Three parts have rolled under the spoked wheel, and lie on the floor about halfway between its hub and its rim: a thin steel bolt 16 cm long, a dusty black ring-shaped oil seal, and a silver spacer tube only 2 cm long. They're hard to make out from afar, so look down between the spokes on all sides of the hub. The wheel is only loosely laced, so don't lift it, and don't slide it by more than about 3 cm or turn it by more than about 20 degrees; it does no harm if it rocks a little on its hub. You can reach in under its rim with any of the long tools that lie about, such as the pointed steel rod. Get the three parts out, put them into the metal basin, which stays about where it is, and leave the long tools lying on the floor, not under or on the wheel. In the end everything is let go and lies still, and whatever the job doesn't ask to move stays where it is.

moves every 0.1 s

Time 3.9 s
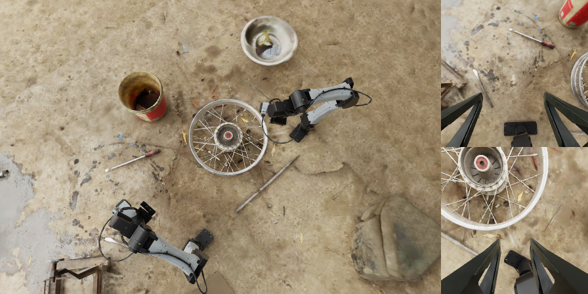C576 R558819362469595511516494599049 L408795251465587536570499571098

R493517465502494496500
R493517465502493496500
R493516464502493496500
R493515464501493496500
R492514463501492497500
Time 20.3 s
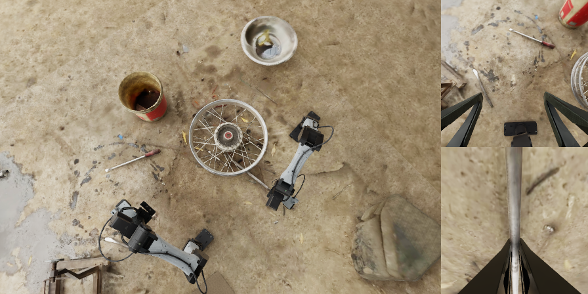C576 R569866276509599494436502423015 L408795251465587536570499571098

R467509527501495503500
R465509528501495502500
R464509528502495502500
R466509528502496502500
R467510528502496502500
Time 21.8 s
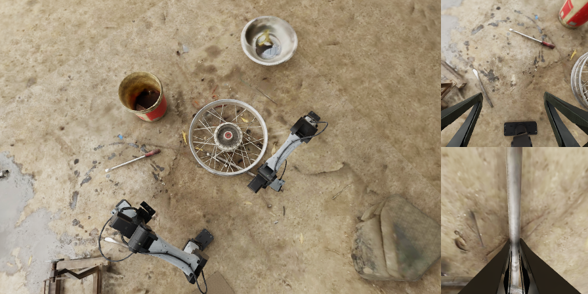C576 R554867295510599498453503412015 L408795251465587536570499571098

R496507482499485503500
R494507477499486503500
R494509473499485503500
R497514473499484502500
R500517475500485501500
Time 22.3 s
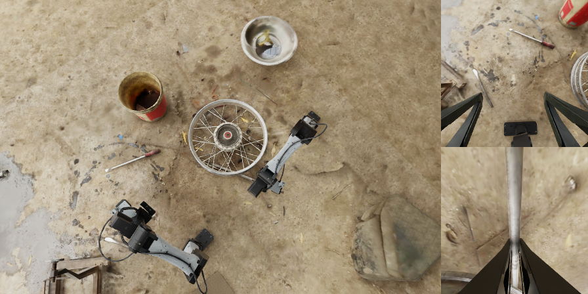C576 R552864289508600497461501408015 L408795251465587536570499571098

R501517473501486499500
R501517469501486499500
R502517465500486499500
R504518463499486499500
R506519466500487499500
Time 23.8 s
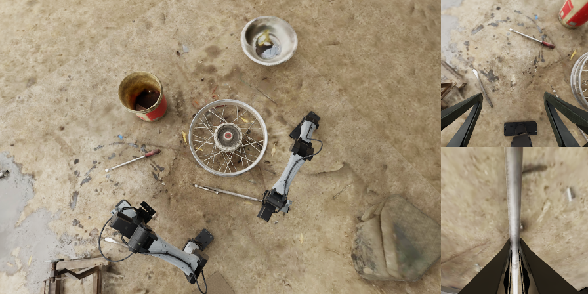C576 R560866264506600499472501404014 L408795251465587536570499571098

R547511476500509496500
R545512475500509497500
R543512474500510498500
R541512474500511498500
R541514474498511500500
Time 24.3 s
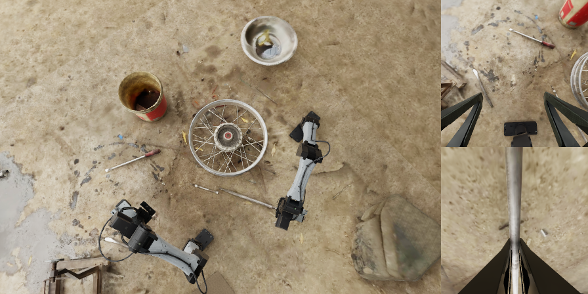C576 R578863253508599494463498407014 L408795251465587536570499571098

R540519477497512501500
R537522479497512503500
R536518479496514503500
R538509476494515502500
R538506478494516501500
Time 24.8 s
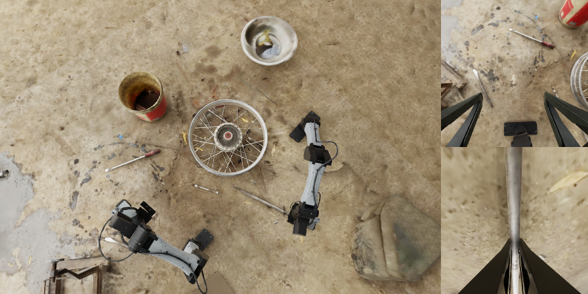C576 R593867246504599491452494413014 L408795251465587536570499571098

R537505481496516501500
R533506487498516501500
R529506491499517501500
R524506495499517501500
R520506499499517501500
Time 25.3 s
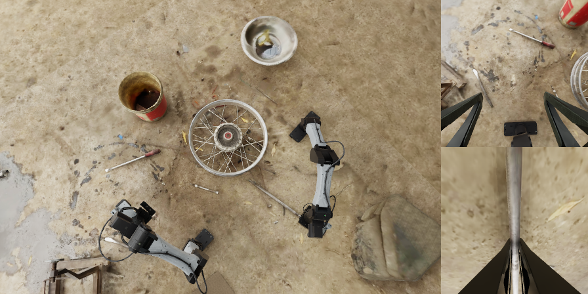C576 R606866243502599489437493422014 L408795251465587536570499571098

R516506505501516499500
R512506510503515497500
R509506510504512497500
R507507511504509497500
R506507513504507498500
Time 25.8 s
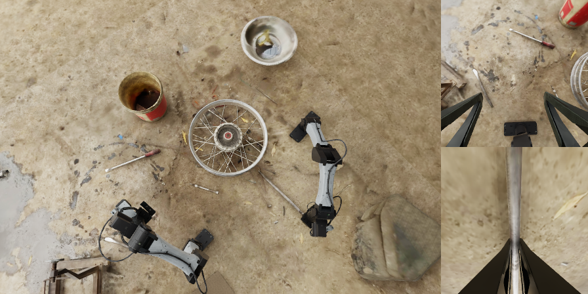C576 R609866245503599490426496433014 L408795251465587536570499571098

R506507515504506498500
R506507514503505498500
R505507512503505498500
R504507509502504499500
R503507505
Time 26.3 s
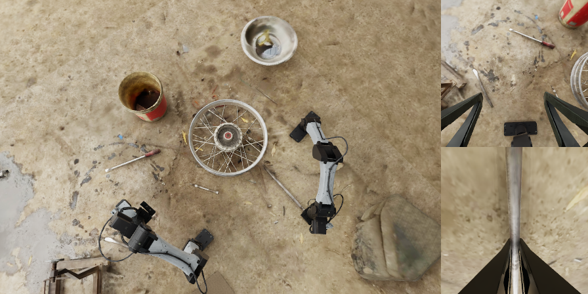C576 R610866249506600493422500437014 L408795251465587536570499571098

R503507504
R502508503
R502508503
R502509503
R503509502
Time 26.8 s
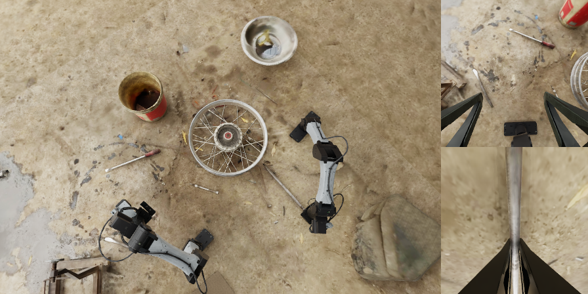C576 R610866250506600494421500438014 L408795251465587536570499571098

R502508501
R502506500
R502505499
R502504499
R502503499
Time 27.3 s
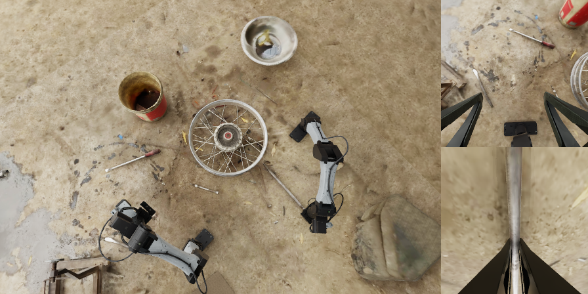C576 R610867250505600494421500438014 L408795251465587536570499571098

R502503499
R502503499
R502503499
R502502499
R502502499
R501502499
R501502499
R502502500
R502502500
R501502500
R501502500
R501502500
R501502500
R501502500
R493502510
R484502521
R477500530
R500500500
R500500500500500500500
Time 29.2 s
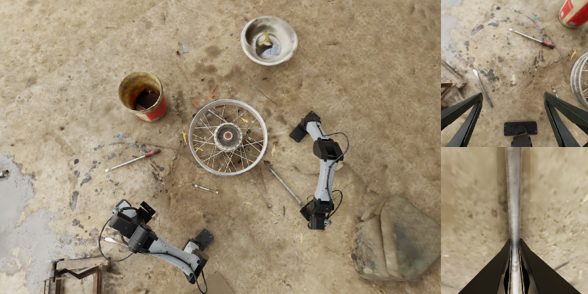C576 R611869252509599493420502440014 L408795251465587536570499571098

R498500490
R495500497500499504500
R495500498500498504500
R495500498500498504500
R500499491500497506500
R505498485501496508500
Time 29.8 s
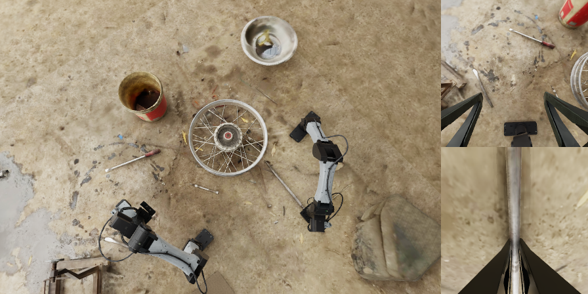C576 R612869249509599492419502441014 L408795251465587536570499571098

R506498485501494508500
R504498491502492507500
R496499503504491506500
R489500509504490506500
R482500517504490506500
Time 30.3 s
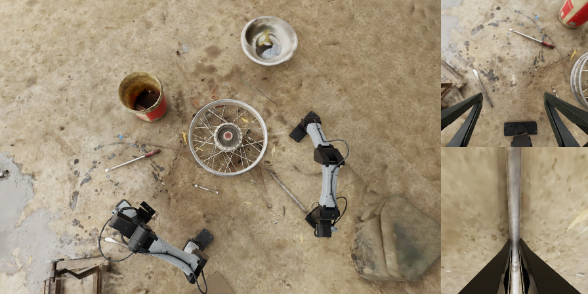C576 R616868244508599490423500436014 L408795251465587536570499571098

R476500523504491506500
R473499528503492506500
R469498531504494506500
R465498532504496506500
R463498532504498507500
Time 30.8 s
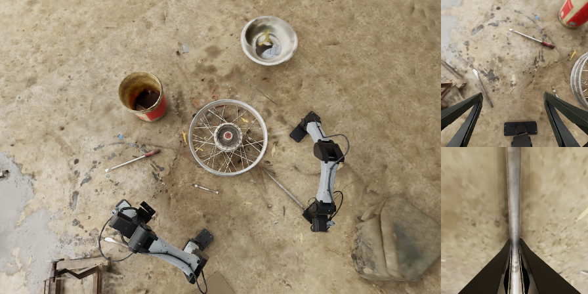C576 R613869250510599490427500432014 L408795251465587536570499571098

R460498538504500507500
R456498544505502507500
R459498540505502507500
R458498541505503508500
R458497542504502508500
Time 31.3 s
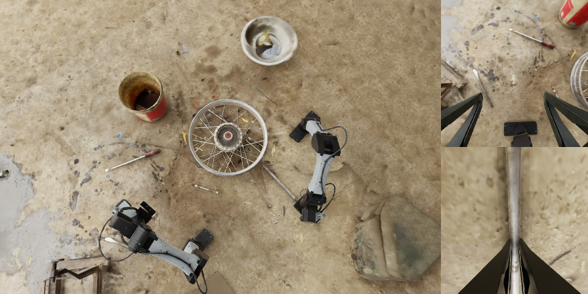C576 R604869261510599489423501436014 L408795251465587536570499571098

R461497541504502508500
R457497544505501508500
R456497544505499508500
R459497544505497508500
R458497546505496508500
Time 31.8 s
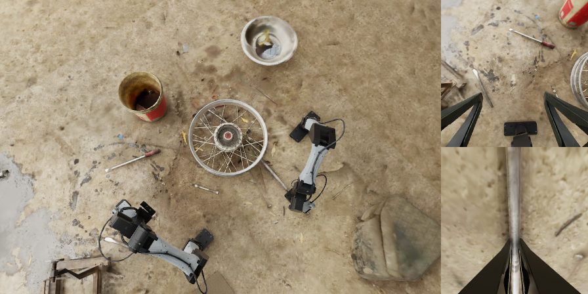C576 R593869273509599489421501439014 L408795251465587536570499571098

R458497547505496508500
R461497545505495508500
R460497546505495508500
R460497547505495508500
R463496545505495508500
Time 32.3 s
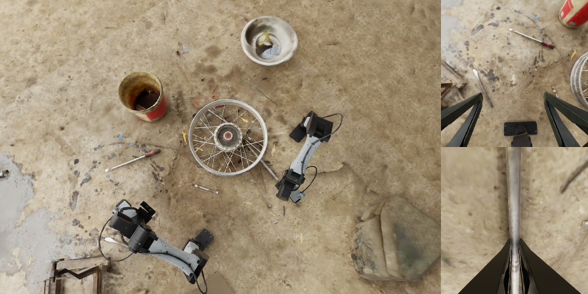C576 R581869285509599489421500439014 L408795251465587536570499571098

R463496546506495507500
R463496547506495507500
R469496541505495507500
R483496535506495507500
R496496529506495506500
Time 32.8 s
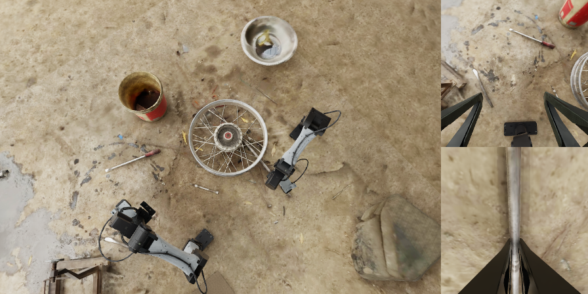C576 R572869296507599489420499440014 L408795251465587536570499571098

R504496527506495506500
R507496528506496506500
R516496534506496505500
R524496538506497505500
R520496534505498505500
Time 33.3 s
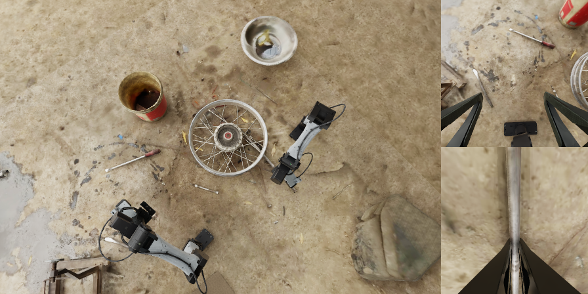C576 R580868303507599489422498437014 L408795251465587536570499571098

R522496535505499505500
R522497535505500505500
R515496529505500506500
R513496527505501505500
R509497525505502505500
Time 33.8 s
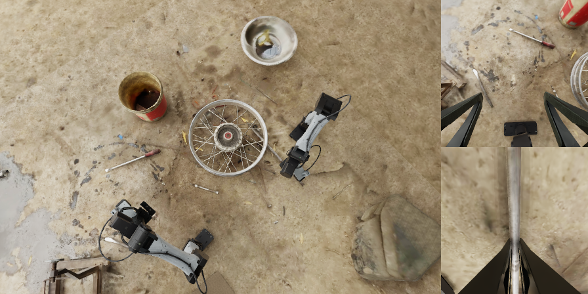C576 R590868311507599489422499438014 L408795251465587536570499571098

R511497528504502505500
R512497529505503505500
R510497526505504505500
R509498525505505505500
R507499525506506504500
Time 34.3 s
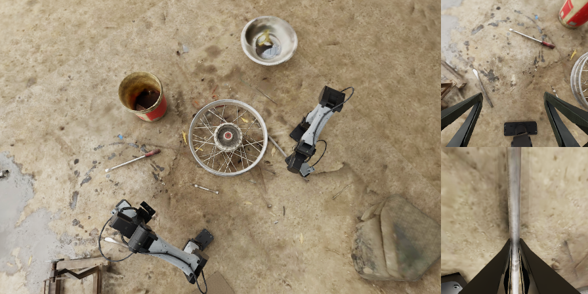C576 R596866316506599487419497441014 L408795251465587536570499571098

R505500524507507504500
R501500521507507504500
R499501519507506504500
R497501518507506504500
R497501518507506504500
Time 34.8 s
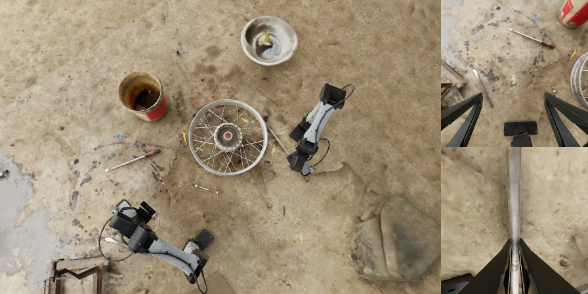C576 R598866317505599487414498448014 L408795251465587536570499571098

R495501504506505504500
R493501490506503504500
R494501476506502504500
R493499465505503505500
R495497461503503505500
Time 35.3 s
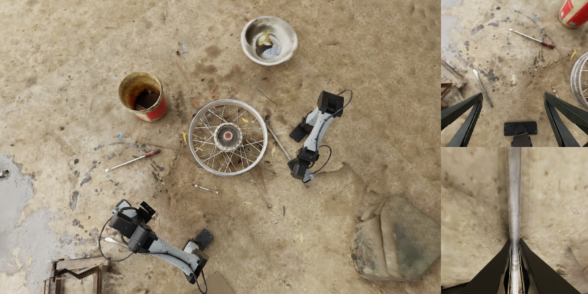C576 R599867308506599490412501452014 L408795251465587536570499571098

R495497463502504506500
R496498465503505506500
R497499467504506505500
R496499465504507505500
R496498466504507505500
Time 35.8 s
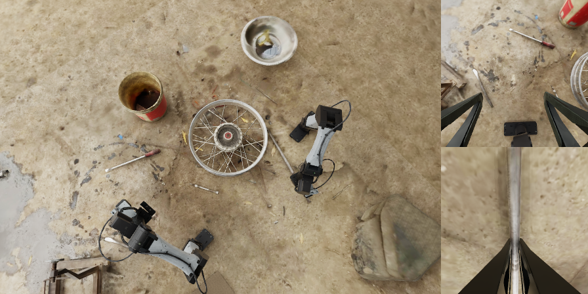C576 R601867289505599489409500458014 L408795251465587536570499571098

R497498468504507505500
R497498473505506505500
R495499483506505505500
R494501489506504505500
R494502493507504505500
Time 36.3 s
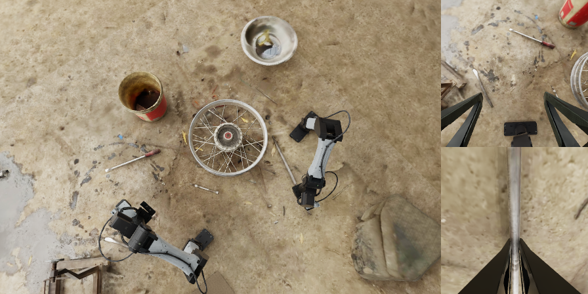C576 R602867276505599488406500465014 L408795251465587536570499571098

R494502494507503505500
R494501495506502505500
R493500501506501506500
R492499503506501506500
R492500502506500506500
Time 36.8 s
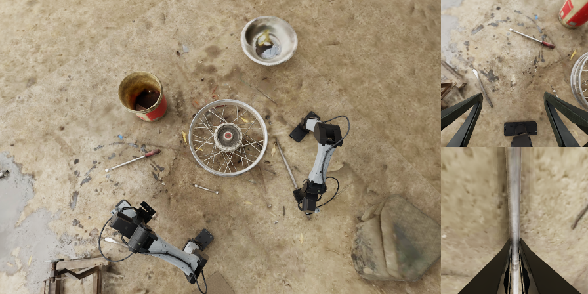C576 R603868271505599489405501469014 L408795251465587536570499571098

R492500501506500506500
R491500502506500506500
R491500502506500506500
R491500504505500506500
R491499506505499506500
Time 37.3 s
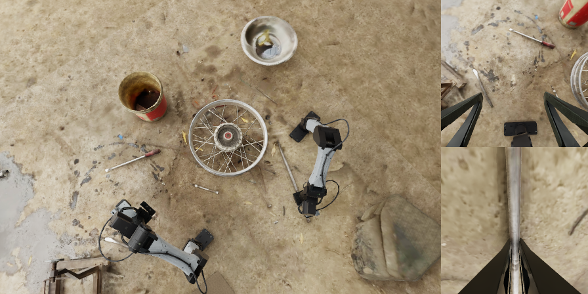C576 R603869268504599490404501471014 L408795251465587536570499571098

R492499508505499506500
R492499508505499505500
R492499508505499505500
R491499508505498505500
R492499509505498505500
R493500508504499505500
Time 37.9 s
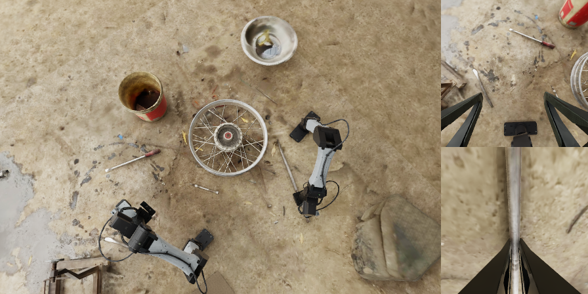C576 R602868268502600492404500471014 L408795251465587536570499571098

R495500507503499503500
R497500505502499502500
R498500503
hold
hold
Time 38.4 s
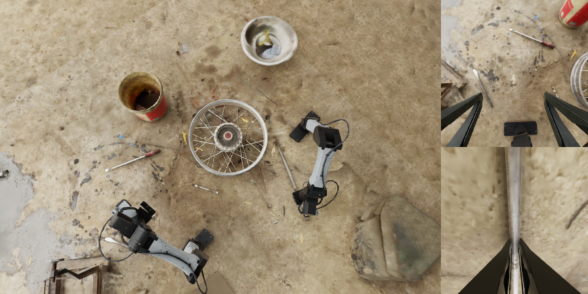C576 R601868270499600495404498470014 L408795251465587536570499571098

hold
hold
hold
hold
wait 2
R500500499500500500525
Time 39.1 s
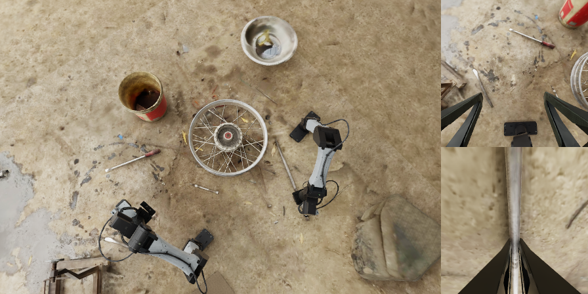C576 R601868270499600495405498470019 L408795251465587536570499571098

R500500499500500500525
R501501498499500499515
R502503499
R502504499
R502503499
R499490503499501499500
R497477506499503499500
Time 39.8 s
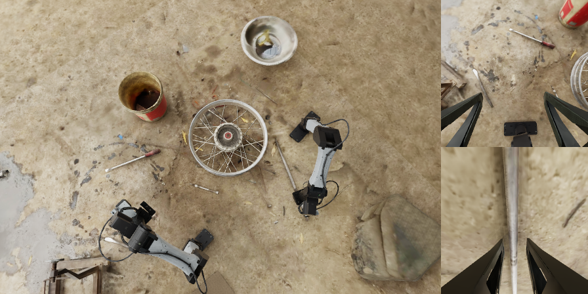C576 R600867270498600495405497470038 L408795251465587536570499571098

R491472516499511499500
R486469524498518499500
R480473531498525500508
R478482536499529499508
R480488537500530499505
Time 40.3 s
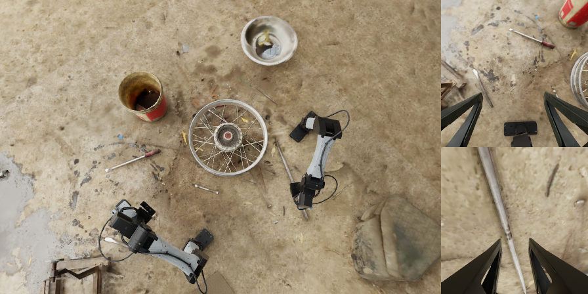C576 R594859279498600494400497492045 L408795251465587536570499571098

R480489536500530500500
R480487534499530500500
R481486534498530501500
R481487536498531501500
R482488537499531501500
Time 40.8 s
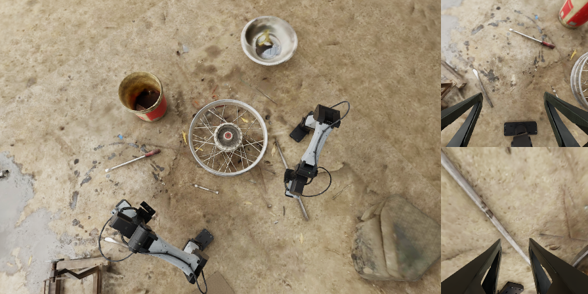C576 R587856293496600494404498527046 L408795251465587536570499571098

R481488536499531501500
R482489537499530501500
R483489539500530501500
R484490540500530501500
R485490540500530501500
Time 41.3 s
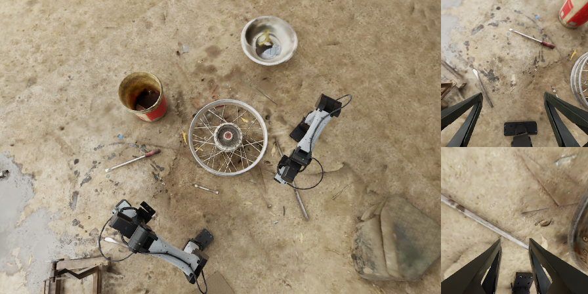C576 R579852306494600494420499560046 L408795251465587536570499571098

R486490540500530501500
R487490540500530501500
R487490541501530501500
R488491542501529501500
R489491542501529501500
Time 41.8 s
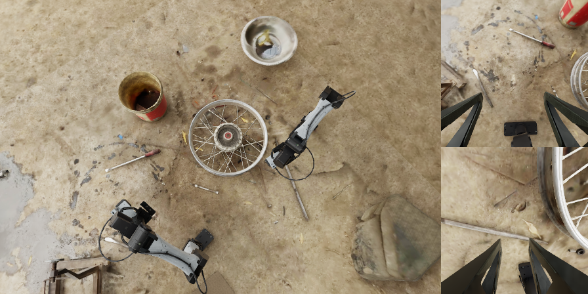C576 R573849321492600495447500585046 L408795251465587536570499571098

R491491543501529501500
R492491542501529501500
R493492543502529500500
R494492543502529500500
R494492543502529500500
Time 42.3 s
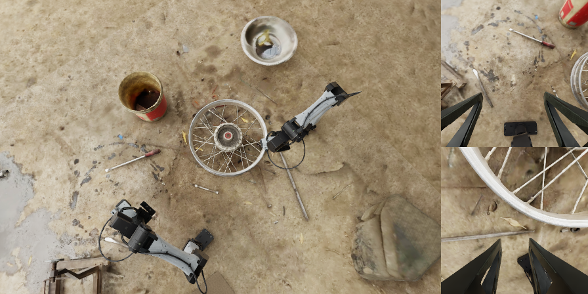C576 R568845336490599497481501598046 L408795251465587536570499571098

R496492543502528500500
R496493543501528500500
R497494543501528500500
R498495543501528499500
R499496542501527499500
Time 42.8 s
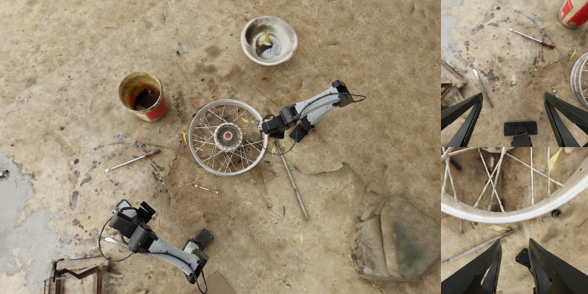C576 R564842353489599500518502598046 L408795251465587536570499571098

R500500541501527499500
R500501541501527500500
R501505540500527500500
R500507539500527500500
R499510537500526500500
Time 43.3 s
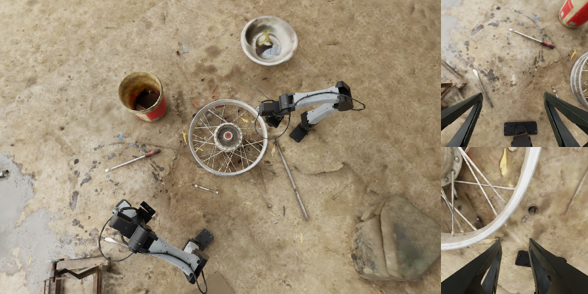C576 R564844370491600504552501585046 L408795251465587536570499571098

R496512536500526502500
R496519533500527502500
R495524530500527501500
R495519519500519501500
R494519512500517502500
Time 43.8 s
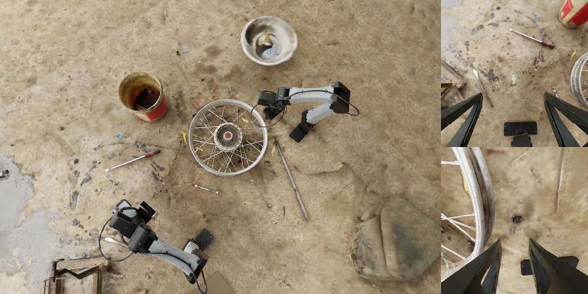C576 R564850381494600505575501566046 L408795251465587536570499571098

R494519508501516503500
R496522508500517502500
R496518507501515502500
R495514506501511503500
R496512505501508503500
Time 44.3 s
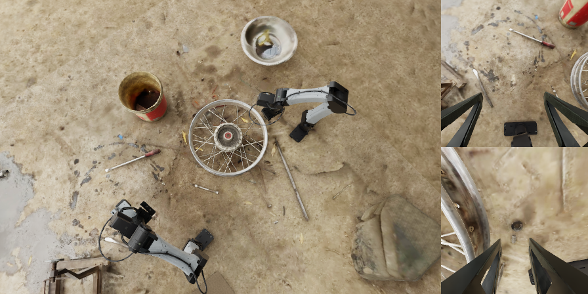C576 R563857383493600506584503555046 L408795251465587536570499571098

R497512504501506502500
R498512504501505501500
R498511504501504501500
R498511504501504501500
R499510503501504501500
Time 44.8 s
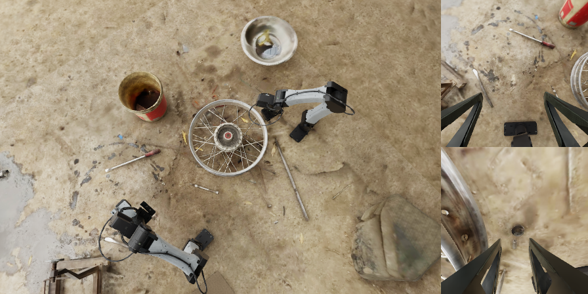C576 R563861383493600506585503552046 L408795251465587536570499571098

R499507503501503501500
R499505503501503500500
R499503503
R500503503
R500502503
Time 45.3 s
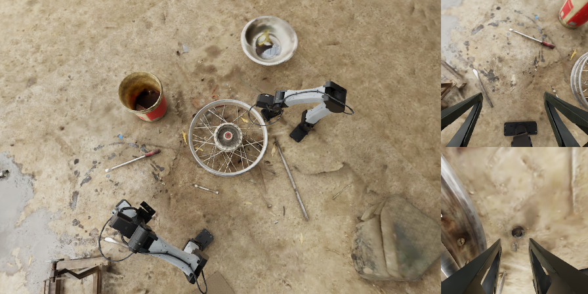C576 R563862383493600506586503551046 L408795251465587536570499571098

R500501503
R500501503
R501501502
R501501502
R501501502
